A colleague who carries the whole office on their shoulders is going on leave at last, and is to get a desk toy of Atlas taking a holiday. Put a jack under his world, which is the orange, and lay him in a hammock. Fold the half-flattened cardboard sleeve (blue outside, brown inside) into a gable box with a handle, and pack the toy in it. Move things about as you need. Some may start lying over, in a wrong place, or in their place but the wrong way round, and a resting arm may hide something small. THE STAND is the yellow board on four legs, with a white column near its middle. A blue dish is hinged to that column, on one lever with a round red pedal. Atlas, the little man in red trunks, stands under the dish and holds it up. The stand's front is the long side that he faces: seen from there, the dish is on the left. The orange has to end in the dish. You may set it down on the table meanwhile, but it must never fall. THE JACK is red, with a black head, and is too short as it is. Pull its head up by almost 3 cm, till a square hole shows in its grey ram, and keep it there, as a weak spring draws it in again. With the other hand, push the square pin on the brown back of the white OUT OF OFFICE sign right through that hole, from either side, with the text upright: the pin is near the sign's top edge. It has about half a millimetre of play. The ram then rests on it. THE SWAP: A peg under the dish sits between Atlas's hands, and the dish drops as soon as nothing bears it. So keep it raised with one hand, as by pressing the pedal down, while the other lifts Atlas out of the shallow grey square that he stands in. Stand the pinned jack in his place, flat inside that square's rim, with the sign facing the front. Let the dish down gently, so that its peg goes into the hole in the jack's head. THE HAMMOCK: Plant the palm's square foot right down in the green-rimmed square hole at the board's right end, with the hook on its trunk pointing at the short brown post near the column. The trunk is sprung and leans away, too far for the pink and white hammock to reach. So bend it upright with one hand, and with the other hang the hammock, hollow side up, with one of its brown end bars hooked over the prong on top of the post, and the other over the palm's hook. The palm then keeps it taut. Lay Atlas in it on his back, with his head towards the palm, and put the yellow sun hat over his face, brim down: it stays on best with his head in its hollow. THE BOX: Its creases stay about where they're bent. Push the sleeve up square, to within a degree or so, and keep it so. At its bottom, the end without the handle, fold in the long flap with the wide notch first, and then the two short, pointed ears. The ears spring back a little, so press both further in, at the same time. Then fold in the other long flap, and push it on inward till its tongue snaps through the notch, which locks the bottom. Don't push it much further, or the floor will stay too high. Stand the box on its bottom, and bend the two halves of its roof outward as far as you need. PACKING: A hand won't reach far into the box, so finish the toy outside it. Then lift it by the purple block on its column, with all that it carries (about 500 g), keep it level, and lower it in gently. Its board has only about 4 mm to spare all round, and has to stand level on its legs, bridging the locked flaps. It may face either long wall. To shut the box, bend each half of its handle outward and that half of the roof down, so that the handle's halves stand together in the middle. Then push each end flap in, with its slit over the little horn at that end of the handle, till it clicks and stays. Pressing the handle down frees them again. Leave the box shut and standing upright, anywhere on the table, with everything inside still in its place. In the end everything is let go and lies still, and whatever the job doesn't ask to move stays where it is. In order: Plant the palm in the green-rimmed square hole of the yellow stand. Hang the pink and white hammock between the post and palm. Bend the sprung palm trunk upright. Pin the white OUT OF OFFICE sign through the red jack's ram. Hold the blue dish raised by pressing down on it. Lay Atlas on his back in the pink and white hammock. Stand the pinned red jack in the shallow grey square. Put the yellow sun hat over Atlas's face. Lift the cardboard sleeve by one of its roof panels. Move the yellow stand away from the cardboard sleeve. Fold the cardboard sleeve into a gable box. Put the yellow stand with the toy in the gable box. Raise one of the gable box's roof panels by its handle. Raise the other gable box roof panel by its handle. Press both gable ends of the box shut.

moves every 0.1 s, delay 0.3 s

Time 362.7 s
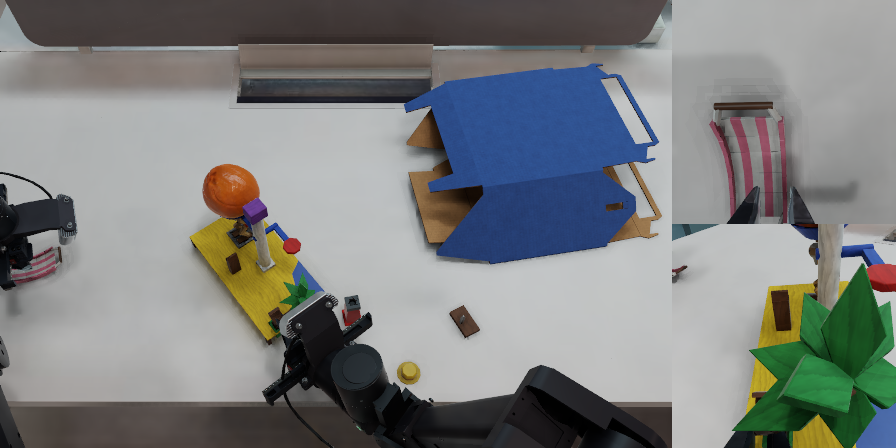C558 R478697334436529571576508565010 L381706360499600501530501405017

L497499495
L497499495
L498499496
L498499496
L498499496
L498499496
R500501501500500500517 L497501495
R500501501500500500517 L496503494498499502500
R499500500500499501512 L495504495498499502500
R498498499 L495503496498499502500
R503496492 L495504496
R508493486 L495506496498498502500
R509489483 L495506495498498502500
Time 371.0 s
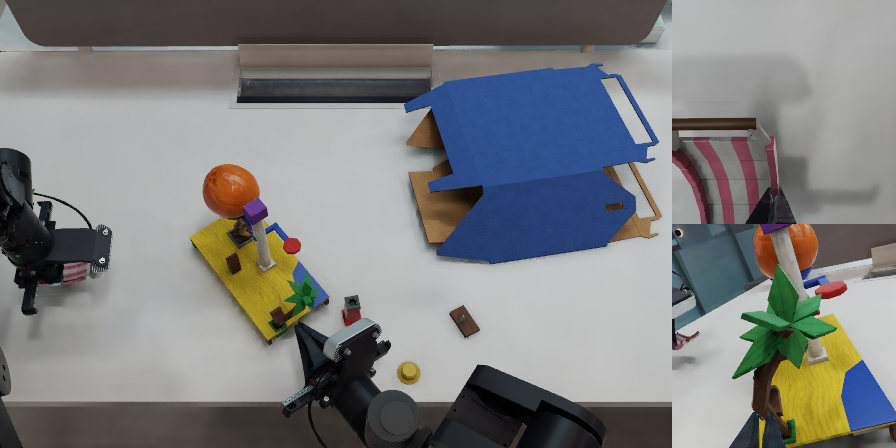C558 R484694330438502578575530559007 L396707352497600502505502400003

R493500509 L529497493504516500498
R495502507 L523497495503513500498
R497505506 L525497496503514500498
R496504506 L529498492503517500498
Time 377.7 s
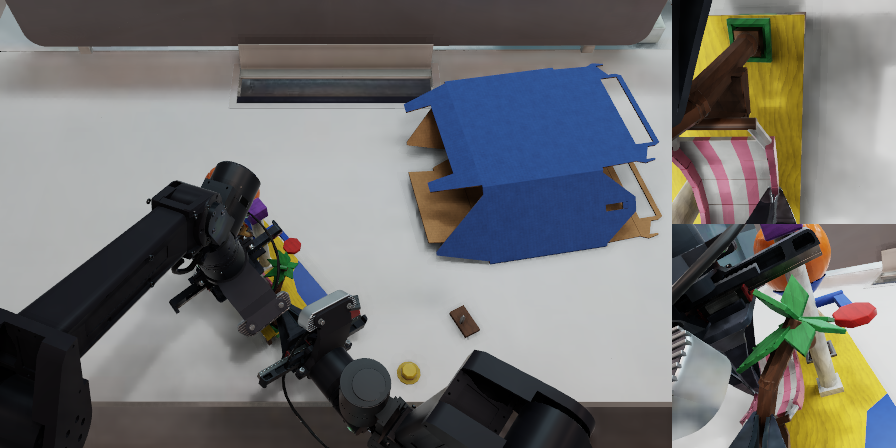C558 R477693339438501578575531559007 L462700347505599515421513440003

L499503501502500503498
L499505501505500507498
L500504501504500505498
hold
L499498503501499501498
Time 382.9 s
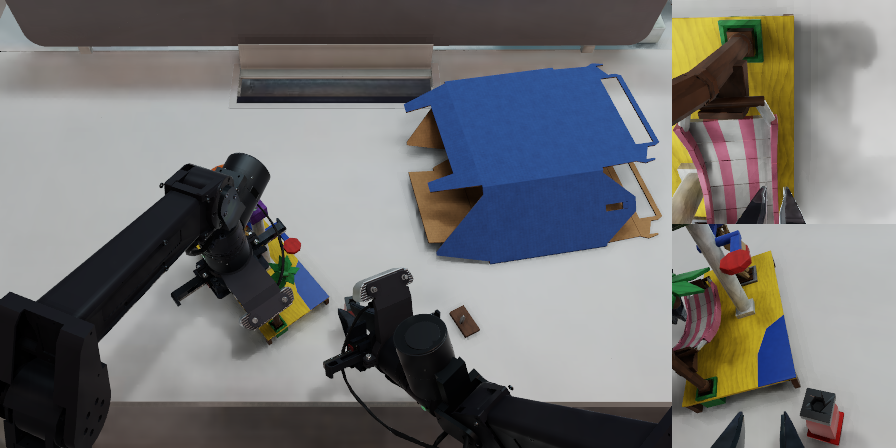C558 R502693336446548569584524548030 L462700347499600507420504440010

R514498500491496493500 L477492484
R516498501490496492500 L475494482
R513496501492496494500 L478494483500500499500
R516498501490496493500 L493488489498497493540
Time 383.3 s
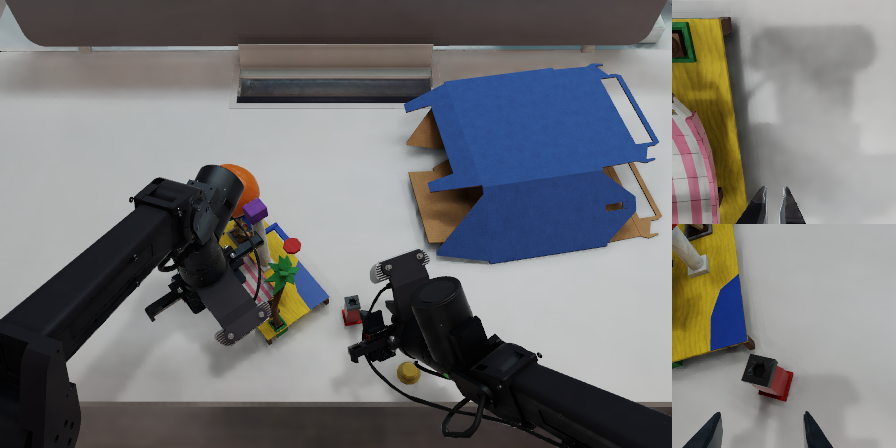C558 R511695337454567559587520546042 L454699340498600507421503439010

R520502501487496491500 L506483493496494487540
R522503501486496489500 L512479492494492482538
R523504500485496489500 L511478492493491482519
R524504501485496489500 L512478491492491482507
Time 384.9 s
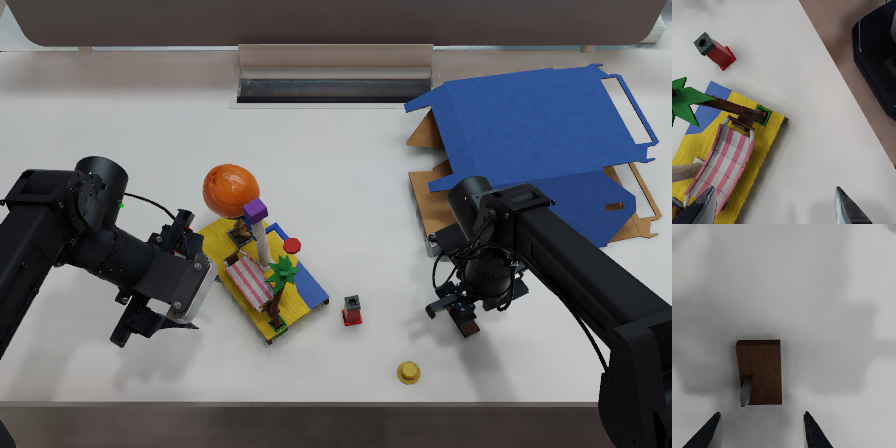C558 R546706341501600498589500546042 L458675329563577496462526411061

R497496502 L512474493493490480500
R497496502 L512474494493490480500
R497497502 L512473495493491480500
R497497502 L511474495493491481500
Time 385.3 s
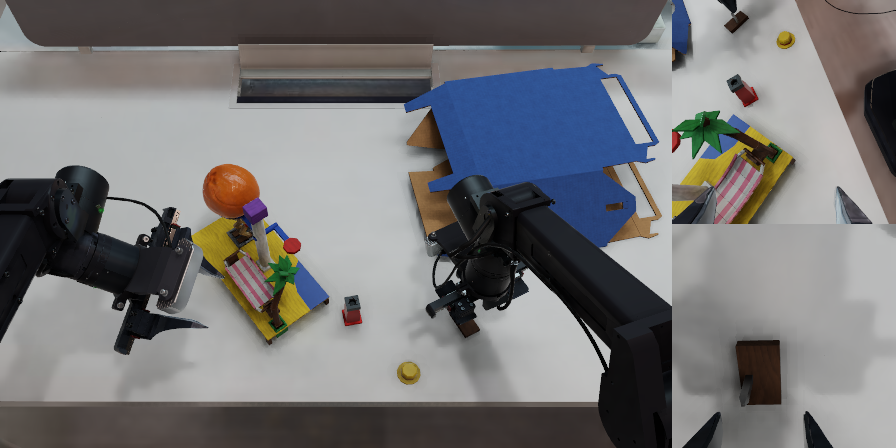C558 R546706341501600498589500546042 L461668326578562498478524405061

R497497502 L510476495494492483500
R497497502 L508479497496494486500
R497497502 L508484499497496489500
R497497502 L509488499498497491500
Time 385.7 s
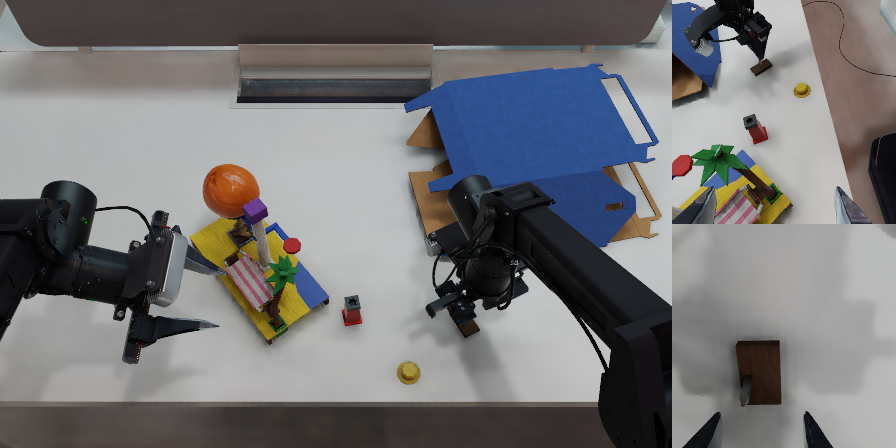C558 R546706341501600498589500546042 L464662325588548503492520402061

R497497501 L510490499498498493500
R497498501 L511489499499498493500
R498498501 L510490499499498493500
R498498501 L509489499499498493500
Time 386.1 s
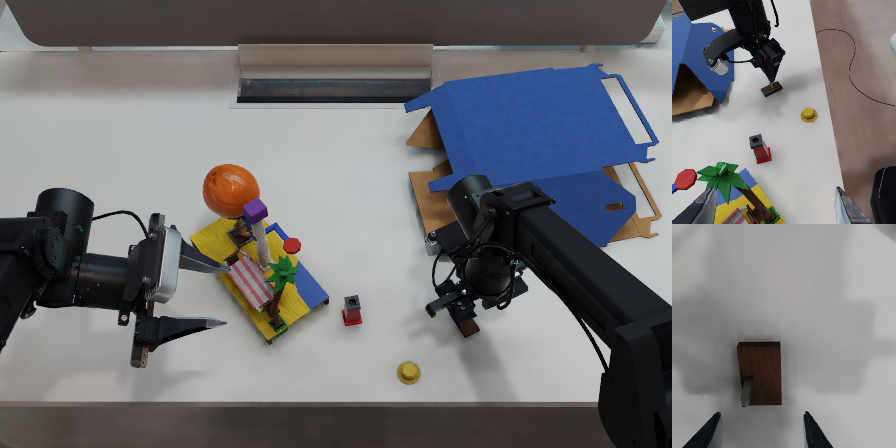C558 R546705341500600498589500546042 L466660325592540507500517401061

R498498501 L506490499499499494500
R498498501 L504491499500501495500
R498498501 L503492499500501496500
R498498500 L502493498500501497500
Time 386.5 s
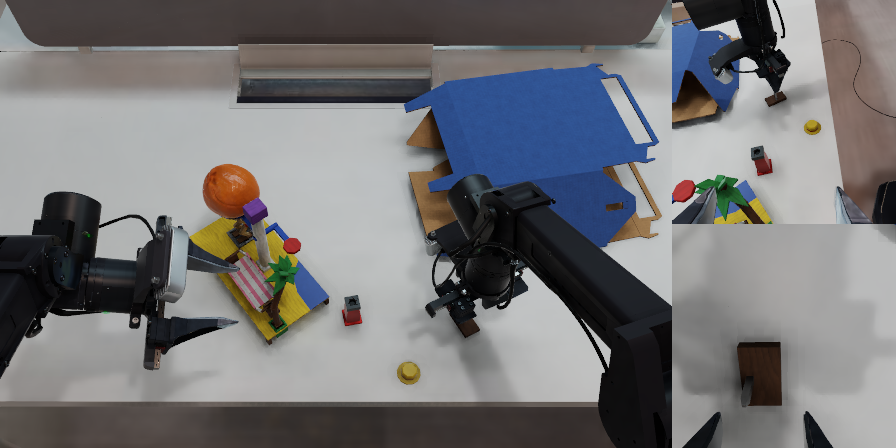C558 R546705341500600498589500546042 L469659325593536509504516401061

R499498500 L502493499500501497500
L502493499500501497500
L502493499500501497500
L502493499500501497500
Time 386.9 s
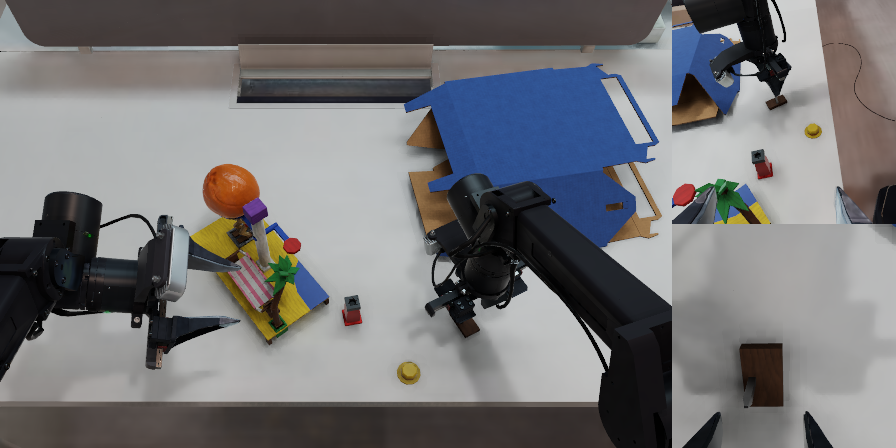C558 R545705342499600499589501546042 L470658325593535509504515401061

L502493498500501497500
L502494498500501497500
L502494499500501497500
L502493499500501497500
L502494498500501497500
R499510500 L502494498500501497500
R498520500 L502494499500501497500
R498524500 L502493499500501497500
R499524500 L502494499500501497500
R500518500 L502494499500501497500
R500512500 L502494499500501497500
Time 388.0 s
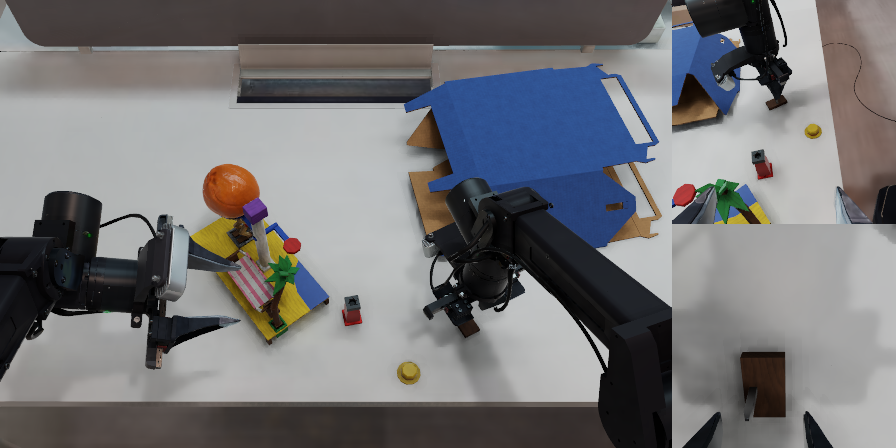C558 R545708342499600500588501547042 L470658325593535509504515401061

R500507500 L502494499500501497500
R500506499 L502493499500501497500
R501505498499500499460 L501494499
R501505498499500499460 L501497499
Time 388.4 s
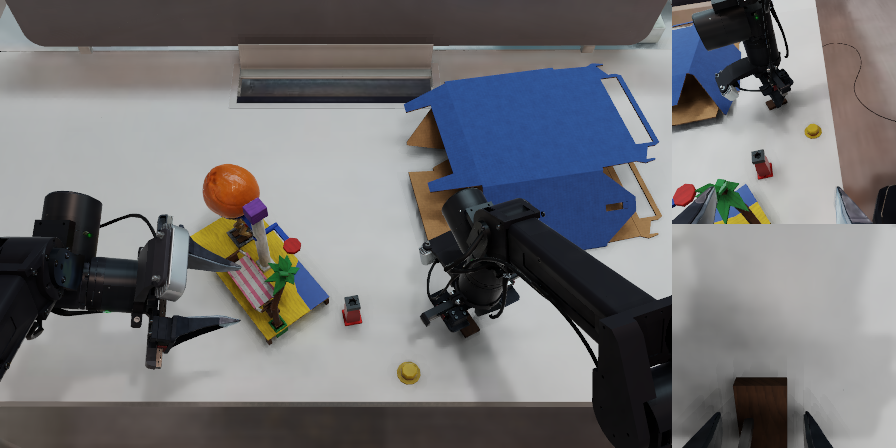C558 R544713342499600500588501547042 L470658325593535509504515401061

R501505498499500499473 L501498499
R501505499499500499493 L501498499
R501505499 L501498499
R501504499 L501498499
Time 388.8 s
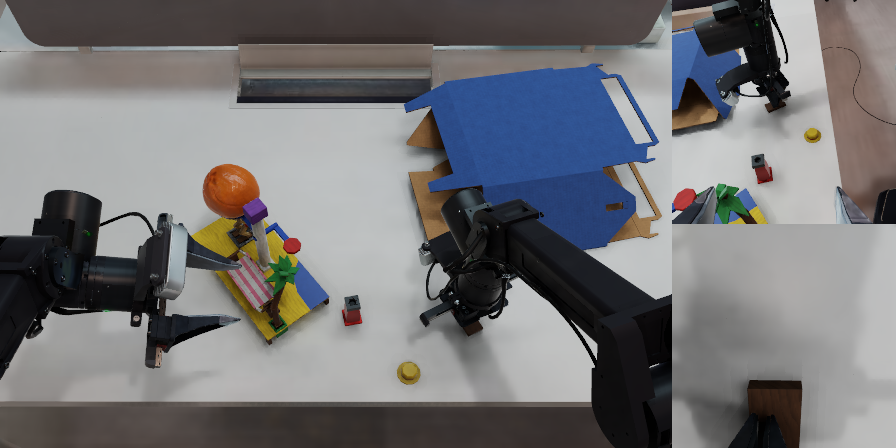C558 R544713342499600500588501547006 L470657325594534509504515401061

R501504499 L501498499
R501491498 L501498499
R500477498499501500497 L501498499
R491473495498501508497 L500498499
R482475492496502515497
R476480490495503518497
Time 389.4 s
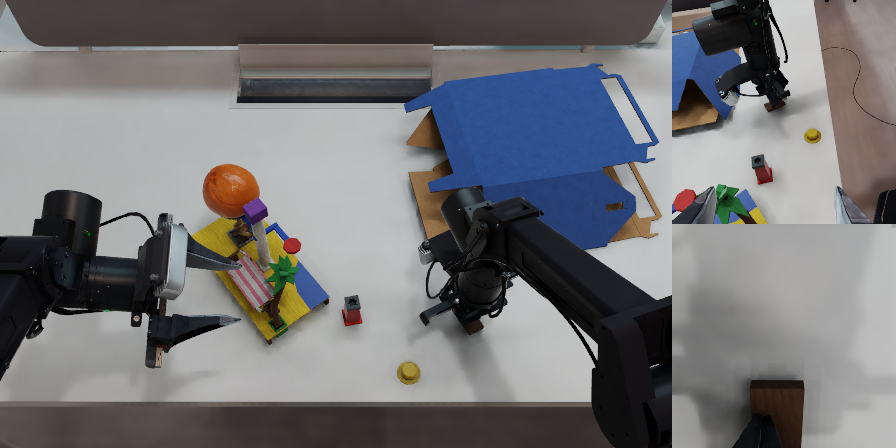C558 R544711342499600500588501547004 L470657325594533509504515401061

R476482491495503519497
R476482492495503519497
R475482492495503520497
R475482493495503520497
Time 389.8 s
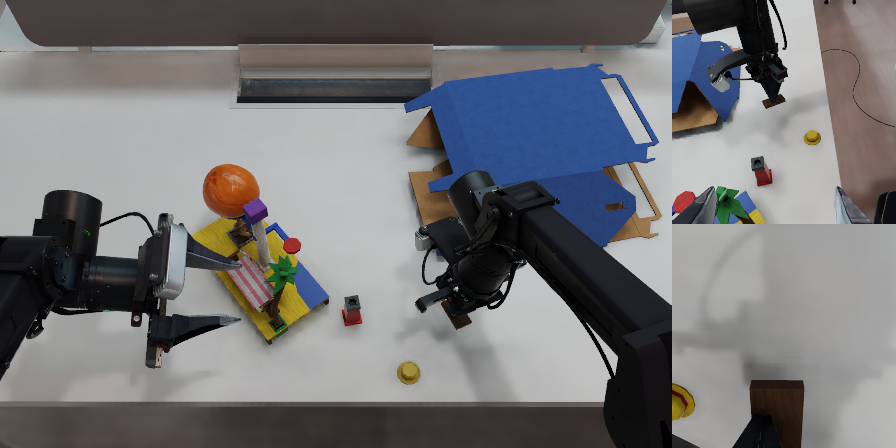C558 R537702340481598497587518545004 L470657324594533508503515401061

R475482493496503520497
R475482493496503520497
R474481493496503520497
R474481494495503520497
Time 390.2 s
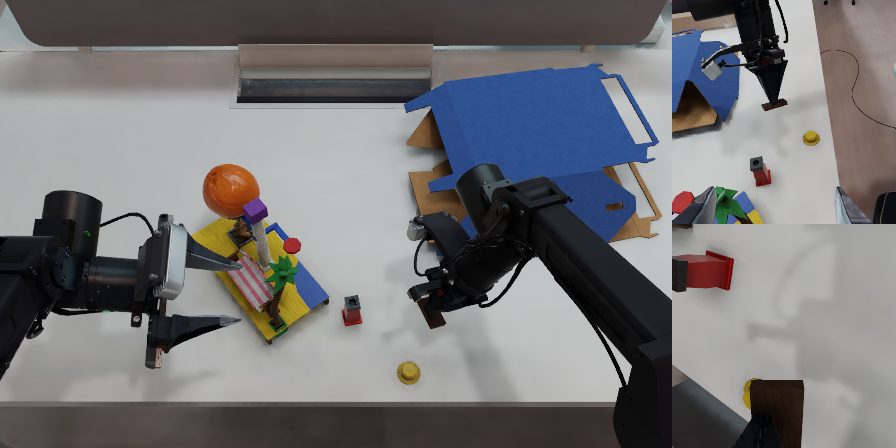C558 R528695337458590492581542541004 L470657324594533508503515401061

R474481494495503521497
R474481493495502521497
R473480494496502521497
R473479494496502521497
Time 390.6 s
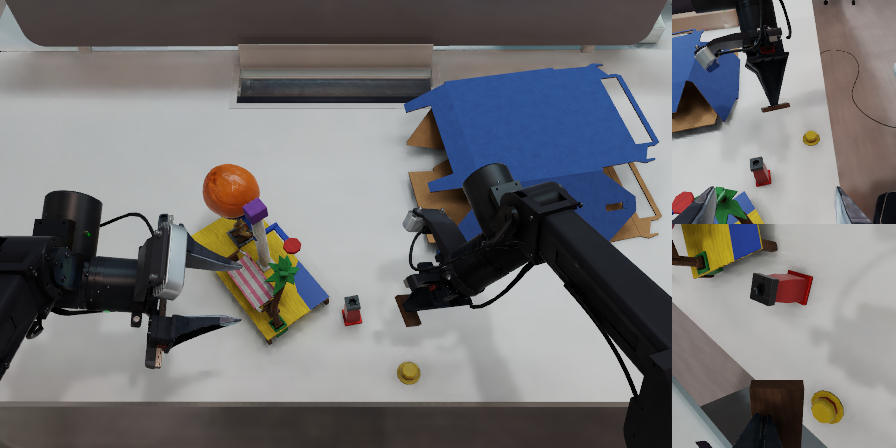C558 R519688335437577490570562535004 L470657324594533508503515401061

R474479494496503521497
R474478495496503521497
R474477496496502521497
R474477496496502522497 L504500500
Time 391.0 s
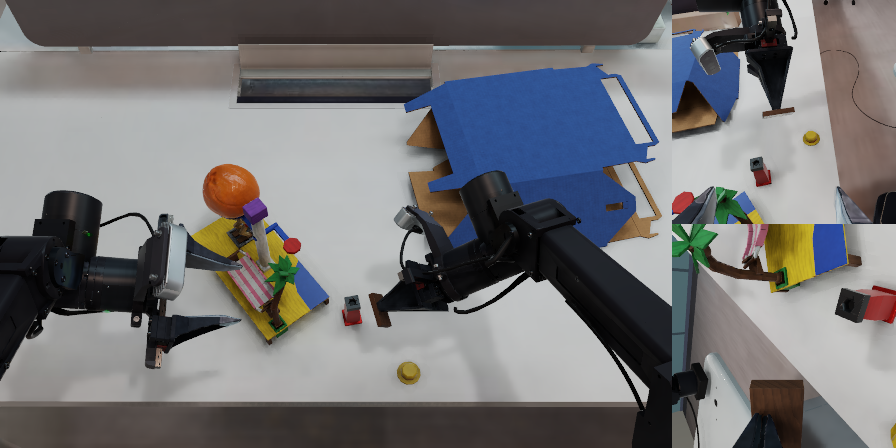C558 R510682332420559489554579529004 L470657324594533508503515401061

R475477495496502522497 L508499499500501499500
R475476496497502521497 L510500500
R475475496497502521497 L510501500499500498500
R478476496497501520497 L509501500
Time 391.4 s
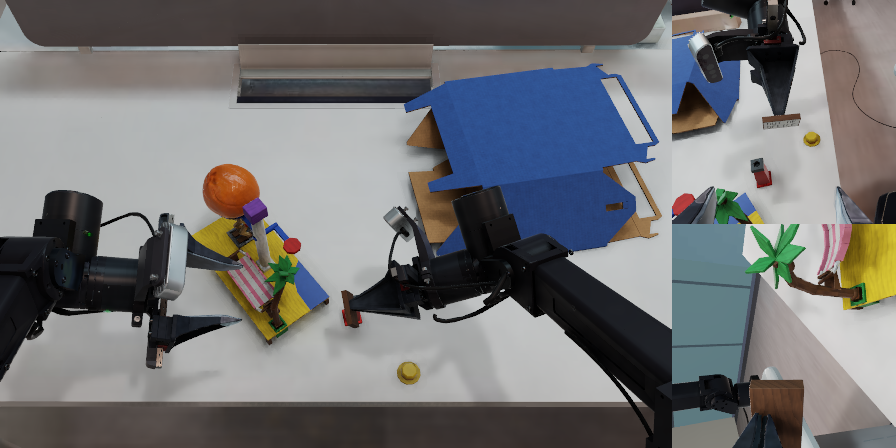C558 R499675329406533490530593521004 L471656324594532508503516401061

R482477497498501517497 L507500500499500498500
R485483499498501514497 L506500501
R491491500499501508497 L504501501
R494493501499502507497 L501501501
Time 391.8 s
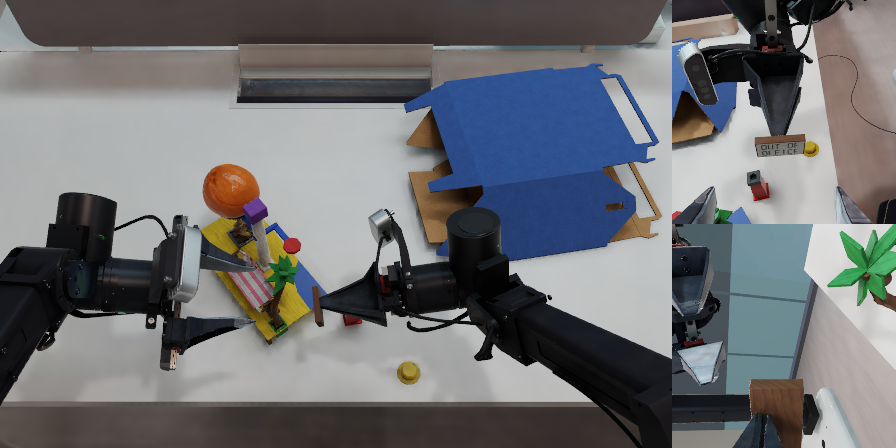C558 R491668327401512492511598517004 L475656324595531507502516401061

R494494501499502506497
R493495500499502506497
R493495501499502506497
R494495501499502506497
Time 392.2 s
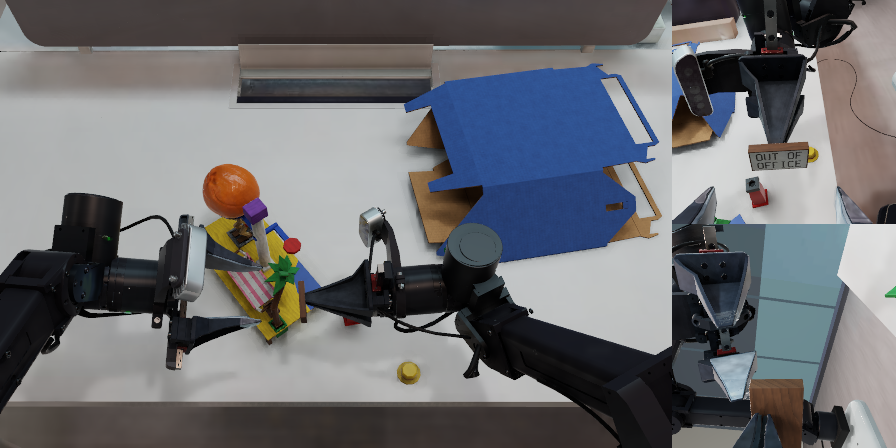C558 R488664326400501492499599515004 L476656324595530507502515401061

R494496501499502506497
R495496501499502506497
R497498501500502504497
R499499502
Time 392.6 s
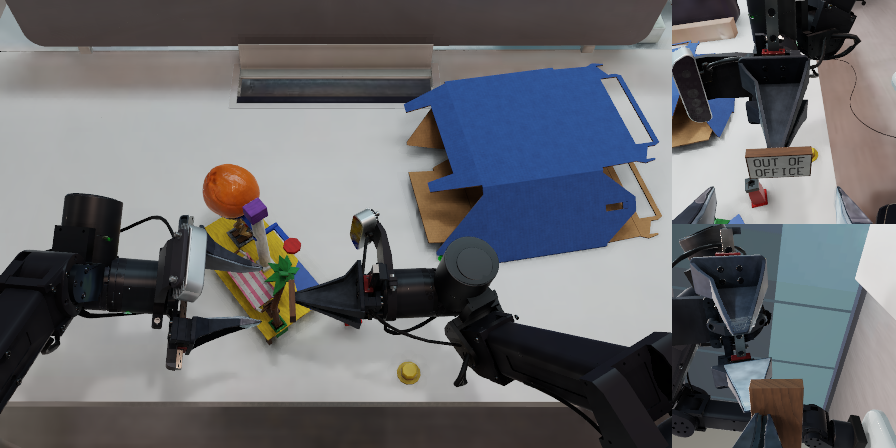C558 R485662325401493492492599513004 L476656324595530506502515401061

R500500502
R500501502
R500501502
R500501502
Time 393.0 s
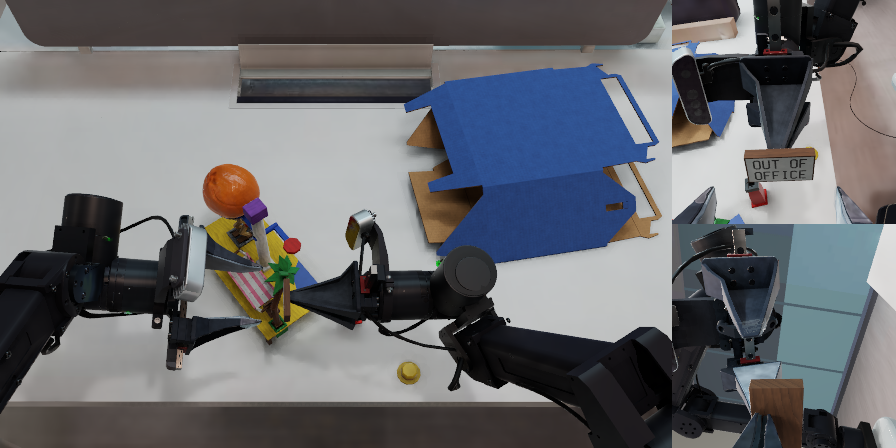C558 R484661325401490493489599513004 L476656324595530507502515401061

R500501502
R500502502
hold
hold
hold
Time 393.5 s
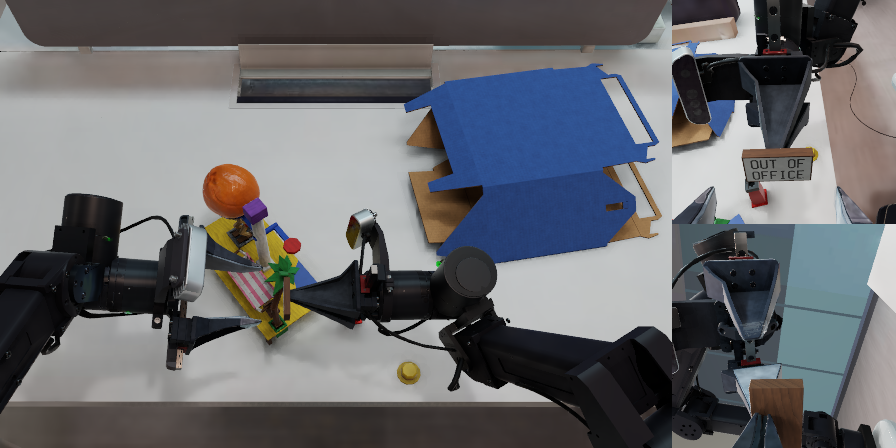C558 R484661325401490494489598514004 L476656324595530507502515401061

hold
L507507501500499501500
L511512502501498502500
L512512503501498502500
L510509504501497502500
L505505503
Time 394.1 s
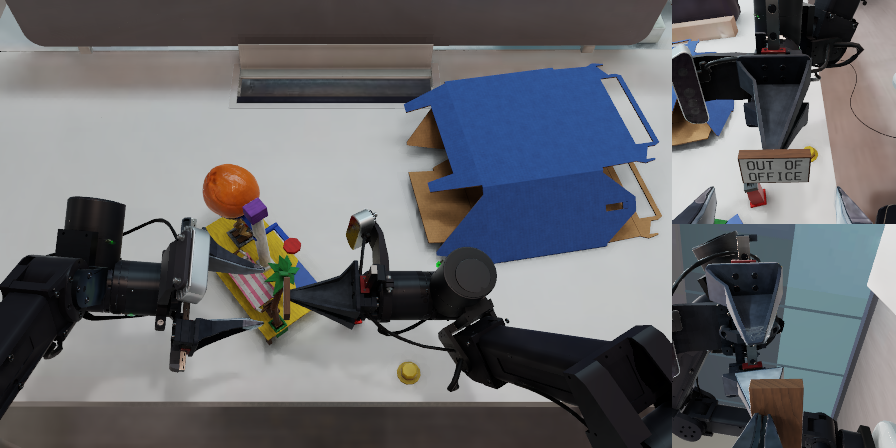C558 R484661325401489494489598514004 L478659323595530507503514401061

L505502503
L506502503
L507503502
L507503502
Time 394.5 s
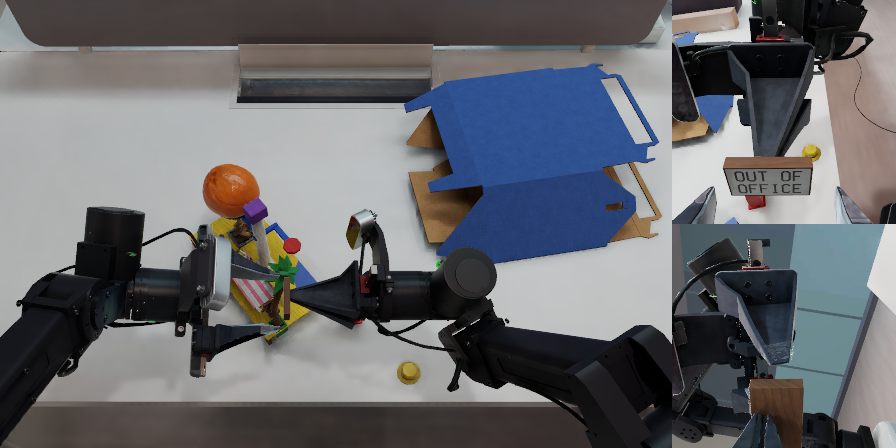C558 R484661325401489494489598514004 L481661324594532509504515401061

L506503503
L505502503
L504503503
L503503502
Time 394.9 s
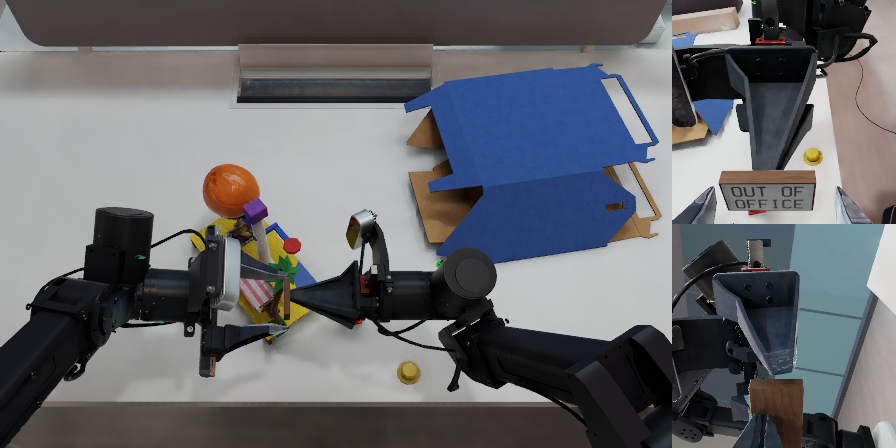C558 R484661325401489494489598514004 L483662324594532509504515401061

L501503502
L500502502500500500460
L500502502500500500460
L500502502500500500460
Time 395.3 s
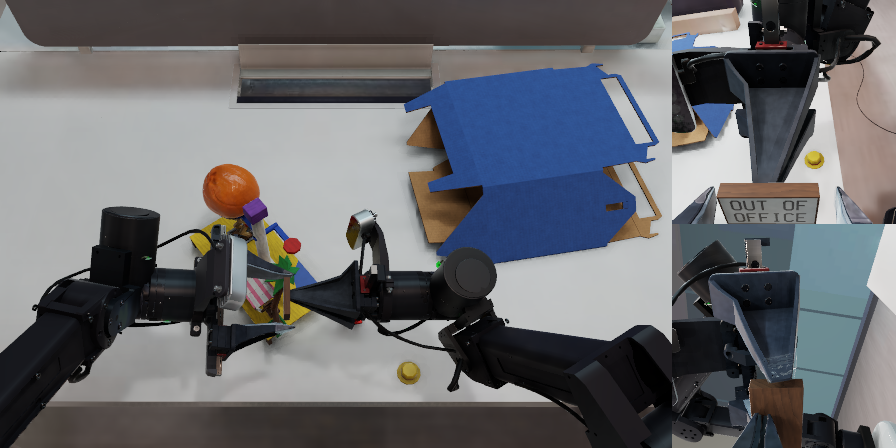C558 R484661325401489494489598514004 L485662324594532509505515401061

L501501501500500500460
L501501501500500500460
L500501501500500500460
hold
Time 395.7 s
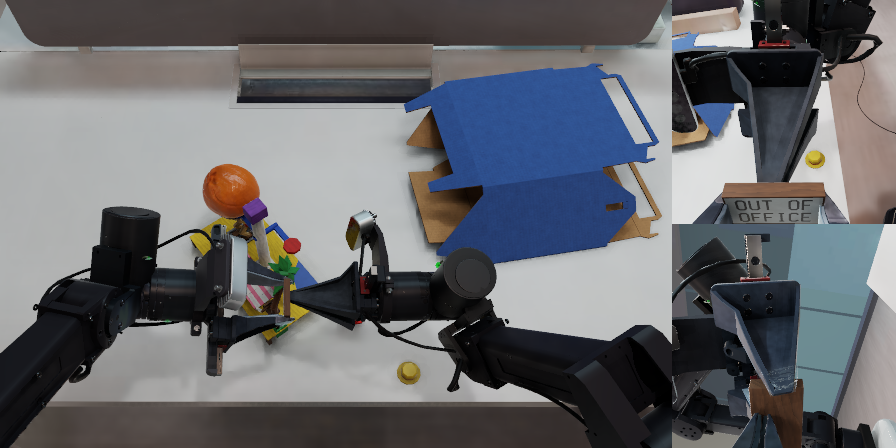C558 R484661325401490494489598513004 L484662325594532510505516401044

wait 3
R500499501500501500523
R500499501500501500523
R500500498500499500515
R500500496
R500500495
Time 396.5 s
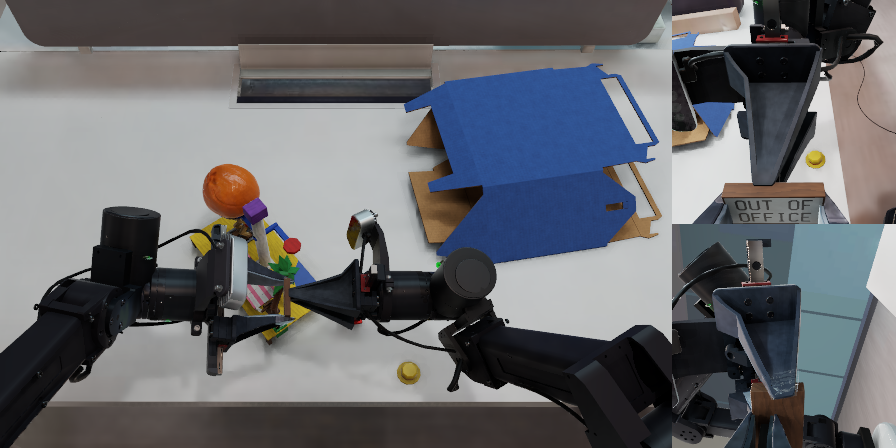C558 R484661326401489496489598513017 L485663325594532510505515401043

R500501495
R500501496
R500500496
R500501495
R511502496
R522504496
R528504495500497499500
R529501495501497499500
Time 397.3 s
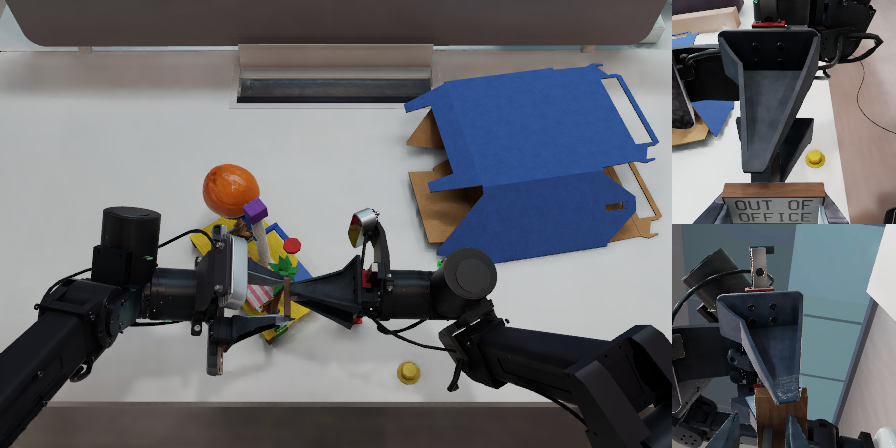C558 R484661326401489496489598513025 L485663325594532510505515401043

R520505497508494497515
R511510498514491494515 L499500500
R506514500518489492507 L496501498499498500490
R506518501518489491500 L493501496
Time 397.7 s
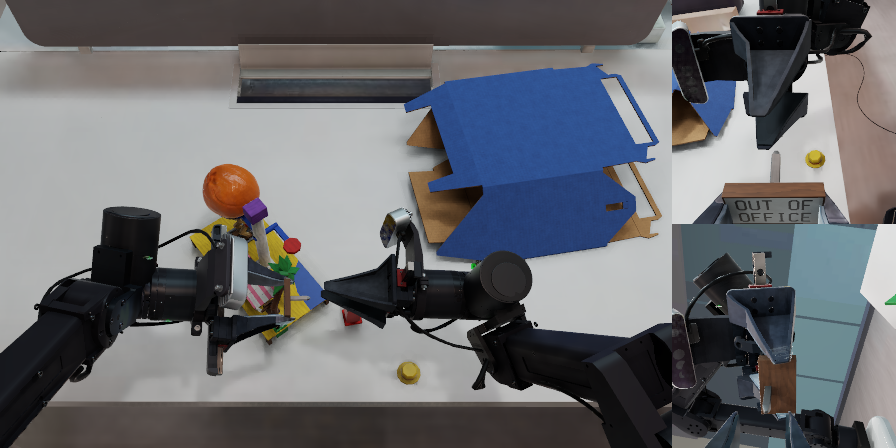C558 R495663328401490497490598515033 L485663325594532510505515401043

R506517500518489492500 L491500496499497500490
R507516499518489493500 L491499495499496500490
R508515499518489494500 L492500494499496499490
R508515497517489494500 L491500496499496499490
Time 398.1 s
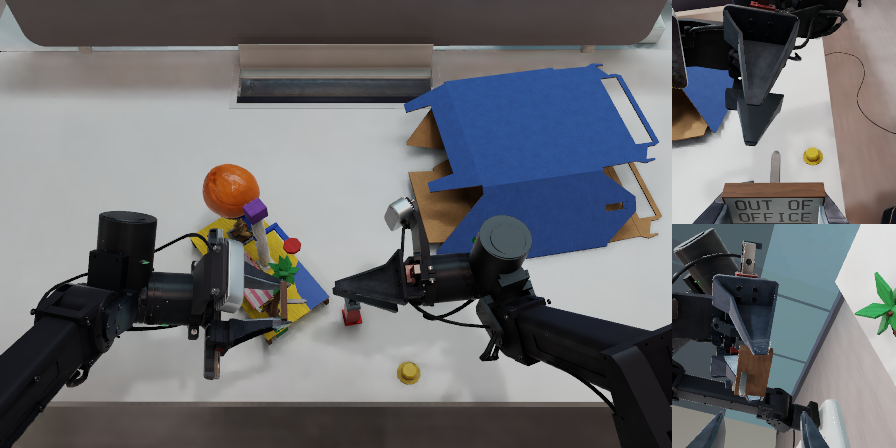C558 R497667331401501488496594534040 L483663324594532511506514401043

R508517495516489494500 L491500498499496500490
R509517495516490494500 L491499497499497500490
R509514497517490495500 L491500496498497500490
R508511499517491496500 L491501495498496500490
